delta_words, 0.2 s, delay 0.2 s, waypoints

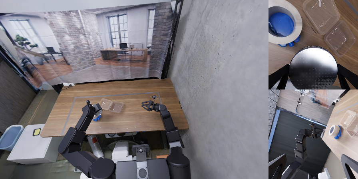R 72 873 579, -98 -3 21, 5 94 35, 98. L -354 975 577, 19 90 40, 79 -38 48, 84. Camera 1156, 0 75 66, 100 1 0

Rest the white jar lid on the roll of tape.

R right 1 up 11 near 3 tipaway 2 open 2 L left 52 down 49 away 7 tipnear 4 cw 2 tipleft 22 close 16
